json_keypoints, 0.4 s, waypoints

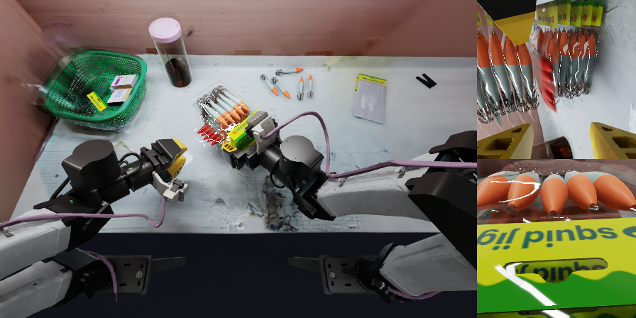R 321 -13 115, 73 65 -19, 66 -75 0, 90. L 267 134 108, 63 -68 -38, -27 27 -92, 42. Camera 51 -5 554, 42 0 -91, 0 -100 0
{"right": {"points": [233.5, -91.2, 138.1, 285.0, 28.0, 115.3, 357.9, -53.9, 115.3]}, "left": {"points": [192.0, 216.0, 153.6, 258.8, 142.6, 79.5, 275.2, 125.9, 136.4]}}

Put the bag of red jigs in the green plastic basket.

{"right": {"points": [235.1, -91.0, 145.5, 291.8, 23.7, 126.9, 355.9, -48.4, 127.1]}, "left": {"points": [192.3, 216.3, 152.9, 259.0, 142.5, 79.1, 275.1, 125.9, 135.9]}}
